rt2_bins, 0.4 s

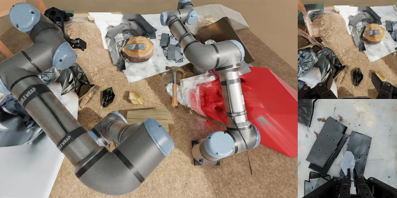R 855 -207 57, 0 0 -100, 39 -92 0, 9. L 380 360 416, 48 -3 -88, -2 -100 2, 88. Camera -194 39 1002, 48 -2 -88, -1 -100 2

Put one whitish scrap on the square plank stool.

0 39 154 138 128 128 139 254 128 128 128 128 128 128 0
